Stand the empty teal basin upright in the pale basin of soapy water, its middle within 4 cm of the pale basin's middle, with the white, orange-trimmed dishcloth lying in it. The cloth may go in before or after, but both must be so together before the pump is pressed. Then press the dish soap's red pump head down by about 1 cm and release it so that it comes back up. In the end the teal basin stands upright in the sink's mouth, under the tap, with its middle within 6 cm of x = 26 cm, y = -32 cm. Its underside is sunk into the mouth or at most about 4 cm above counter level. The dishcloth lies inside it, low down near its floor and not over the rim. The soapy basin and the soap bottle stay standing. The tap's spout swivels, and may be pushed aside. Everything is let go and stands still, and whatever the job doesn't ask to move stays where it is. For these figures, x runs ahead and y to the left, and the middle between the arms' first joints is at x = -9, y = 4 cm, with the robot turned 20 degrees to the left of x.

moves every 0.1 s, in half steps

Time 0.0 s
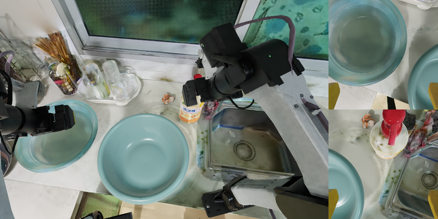C557 R536609336492590544598499522094 L426609312490590543597499524094

R478504507502506500500
R458506512501512502500
R437510524503520503500
R426506533507528504500
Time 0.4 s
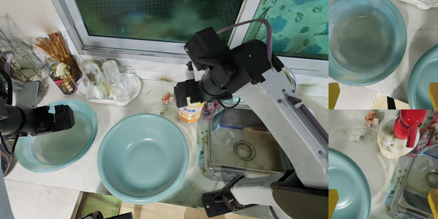C557 R528613336493591541598498520094 L426609312490590543597499524094

R425496535513530505500
R428490540517536508500
R431492545518538509500
R428496548518540509500
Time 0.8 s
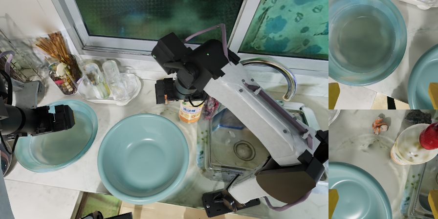C557 R515616341498590544600498508094 L426609312490590543597499524094

R452492538515532506500
R455498542517534506500
R451502548517536506500
R439514555517538504500
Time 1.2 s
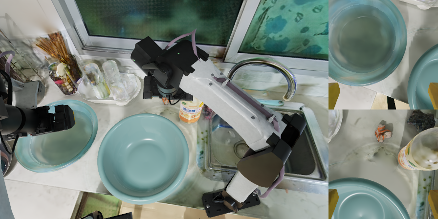C557 R507620346505589546600498494094 L426609312490590543597499524094

R457508543516530504500
R466514545516532504495
R468514554517536504495
R462528563518538502500
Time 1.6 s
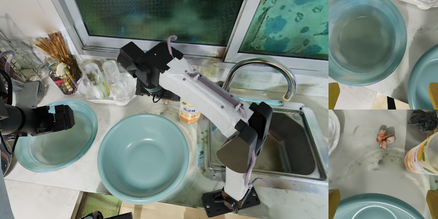C557 R501626353513587547598497479090 L426609312490590543597499524094

R472524547514530501500
R478528546514530501500
R481524553518532502500
R481538561518536500500
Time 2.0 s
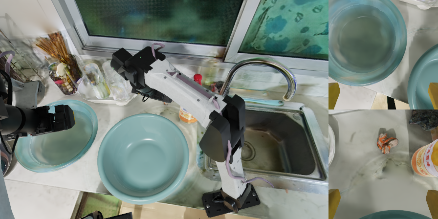C557 R497635359521586546594495466090 L426609312490590543597499524094

R488530549515530499500
R494534548512530501500
R500534551514534503500
R506548559514538501500
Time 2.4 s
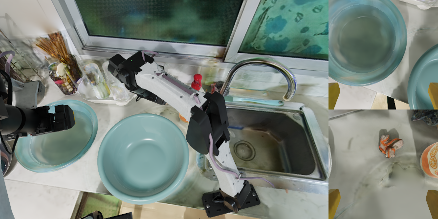C557 R495644365527585544589495454090 L426609312490590543597499524094

R509538548511532499500
R513536540510530500495
R511526538512526503495
R515526539512526503500
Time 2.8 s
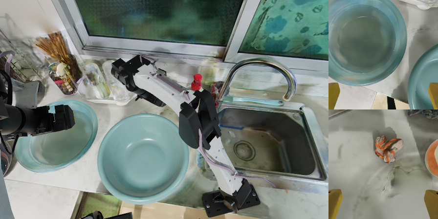C557 R497652369534585540582494443086 L426609312490590543597499524094

R513526538510524500500
R510522535510520500500
R506508526510516500500
R506504524510512500500
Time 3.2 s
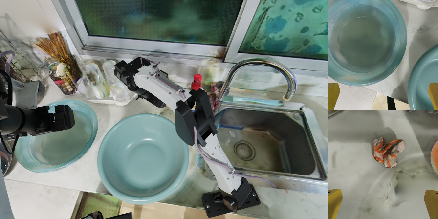C557 R498657372536586537578495437086 L426609312490590543597499524094

R506502524510512500500
R511506523508512500500
R511510523508512500500
R511510523508512500500
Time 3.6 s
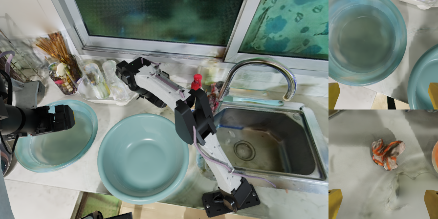C557 R499659373537586536575495434086 L426609312490590543597499524094

R509510523508512500500
R505508520506510499500
R503502519508508500500
R502496517508506500500
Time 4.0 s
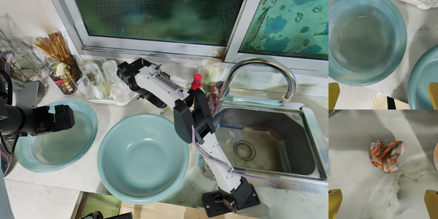C557 R500661374538586535573495432086 L426609312490590543597499524094

R502492515508504500500
R502492515508504500500
R502492515508504500500
R502492515508504500500
R503496511506504499500
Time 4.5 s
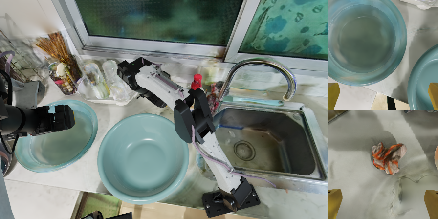C557 R500660375538585536572497431086 L426609312490590543597499524094

R502500507
hold
hold
hold
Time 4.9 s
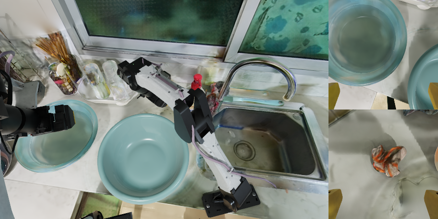C557 R500660375539584537572497430086 L426609312490590543597499524094

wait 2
R507516506498506501500 L508512494497502495500
R516530512495512503500 L517524490495504488500
R528554519495520505500 L533544481491506479492
R536570521492524506500 L547552475489510470492
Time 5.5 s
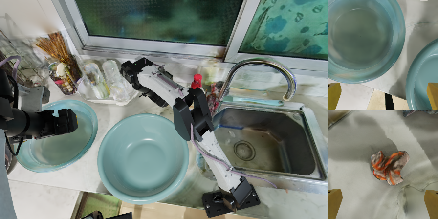C557 R503665379541584535567499426086 L428615310496592538597494523089

R535574517492520506500 L557558469488510464490
R533578506489514503500 L559558469491512463494
R522562493487506501500 L546538478495510470500
R519558488487502501500 L549538477495510470493
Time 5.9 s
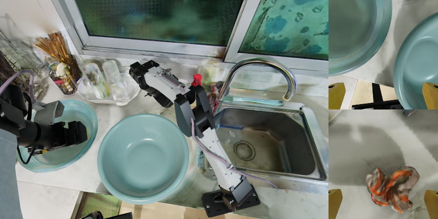C557 R508673384541585532560501420086 L435625305513595529596481521080

R519554490489500501500 L551544476494510468493
R517544488488498499500 L545536478496510472500
R514526485488498499500 L544534480497510470495
R506516485490496500500 L546536478497510470495
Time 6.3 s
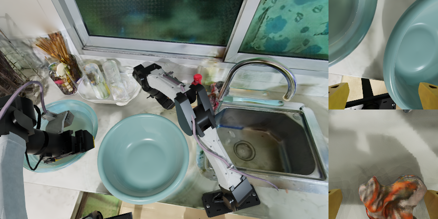C557 R510678384541586531559501419086 L441633301527594522593469520072

R502516484490496500495 L544534480497508470495
R502516482490496500495 L536526486498508475500
R502516482490496500492 L524510496504506483500
R502516482490496498492 L516500500505504489500
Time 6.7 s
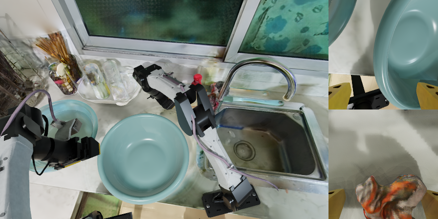C557 R510679384541586530559499420077 L446638298536591518590461519069

R493490480492496500492 L512496503506502493500
R482466479496496499492 L510496502505502495500
R471442476500492500492 L508496502505502495500
R453418480508488502492 L508494502505502495500
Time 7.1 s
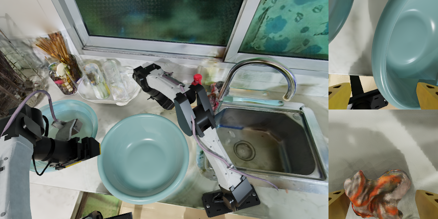C557 R510677380543586525561493421065 L446638298538591518589459518069

R447412481510486502492 L505494503505502495500
R450406486514484503492 L503496503
R459410492516484504492
R471414493516484502492
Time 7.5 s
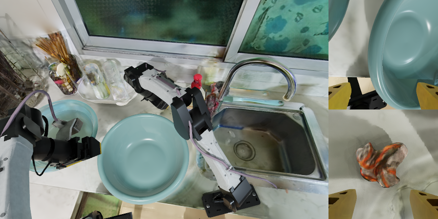C557 R504672376542586528566492426054 L447637298540590519589457517069

R474414498516484502492
R478416499516486502492
R484430500514488501492
R486434499514490501492
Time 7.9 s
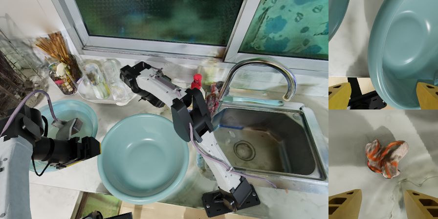C557 R501667375541585532571493430042 L447637298540590520589457517069

R486434499514490501492
R487434495512490501492
R487436493510490500492
R487438493510490500492
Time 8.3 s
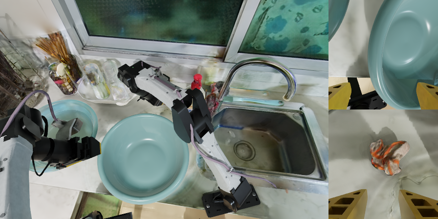C557 R500665374540585535573493432030 L447637298540590520589457517069

R488442497512492501492
R490444500512494503492
R494446501512496503492
R496448501512498503492
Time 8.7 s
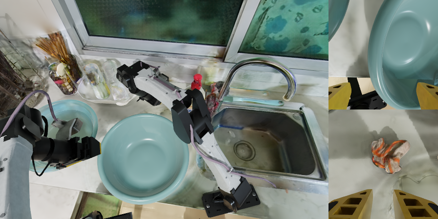C557 R499664374540585536575493434019 L447637298540590520589457517069

R496448501512498503492
R494448501511498505493
R494454501511498505494
R496470501507498504495
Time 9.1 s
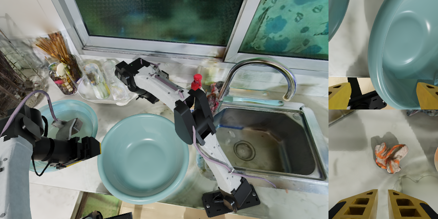C557 R498658374538584540575497434007 L447637298540590520589457517069

R500490500502500500495
R502506499499500498495
R500510500
R500510502
R500510498
R500510500499500498506
R500510500
R500508500
R500508500
R498508500
R500508500
R498508500
R500508500
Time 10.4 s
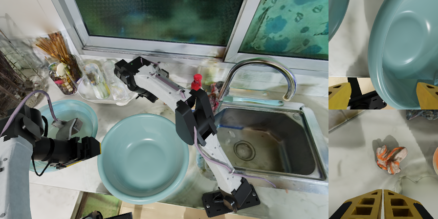C557 R498656374538583541575498434000 L447637298540590520589457517069

R500508500
R500504500
hold
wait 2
R500500500500500500540
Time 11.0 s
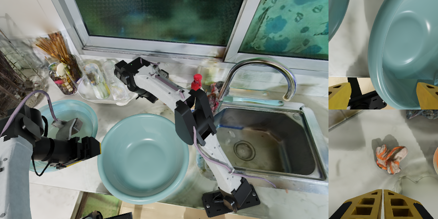C557 R498657374538583541575498434009 L447637298540590520589457517069

R500500500500500500540
R500500500500500500540
R500500500500500500540
R500500500500500500535
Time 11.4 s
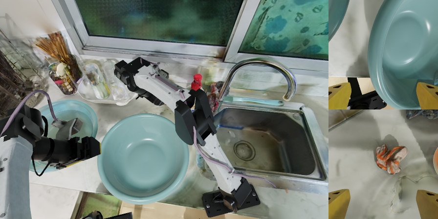C557 R498657374538583541575498434075 L447637298540590520589457517069

R500500500500500500516
hold
hold
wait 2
R507514506498506501500
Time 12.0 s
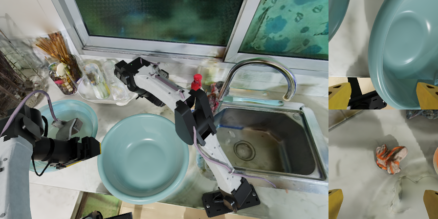C557 R498657374538583541575497434084 L447637298540590520589457517069

R514526510497512503500
R526546521494522507500
R535558525493530511500
R542566531493534513500
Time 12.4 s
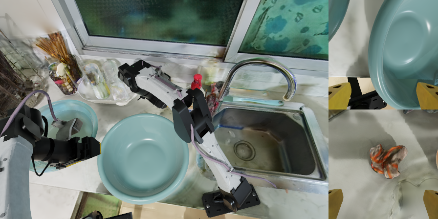C557 R502665376542584535570494429084 L447637298540590520589457517069

R538560528495530513500
R521542522499522512500
R515534516499516512500
R514536510498512510500
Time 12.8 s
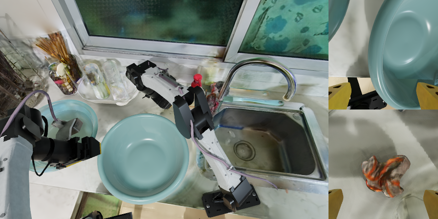C557 R506671380542585531563497423084 L447637298540590520589457517069

R518542509496510507500
R522542503495508505500
R518532500495506503500
R516528500495506503500
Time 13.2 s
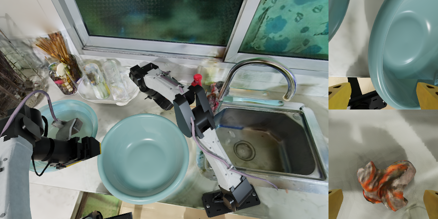C557 R508675381542586530562497421084 L447637298540590520589457517069

R514524501495504503500
R516526504495504503500
R518530502495504503500
R518532502495504503500
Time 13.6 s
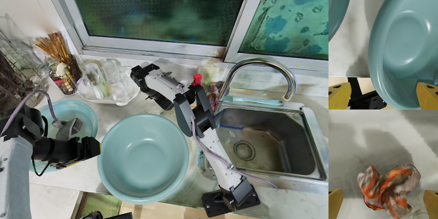C557 R509677382541586530561498421084 L447637298540590520589457517069

R517526498493504502500
R513518499495502503500
R511516499
R509514496495502503495
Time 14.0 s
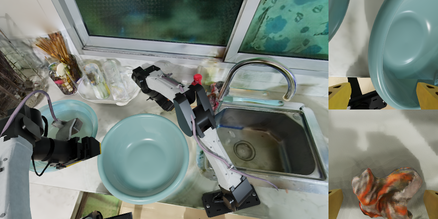C557 R509679382542586529561498421083 L447637298540590520589457517069

R509510498495502503495
R509508498495502503492
R507508498496502501492
R504504499498502501492
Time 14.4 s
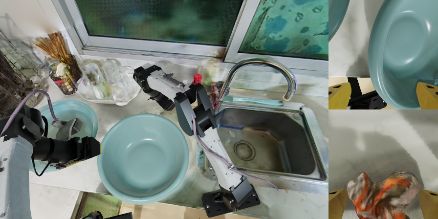C557 R510680382541587528560497420073 L447637298540590520589457517069

R500502498500500502492
R500502498500500500492
R500500498500500500492
R503500497498500500492
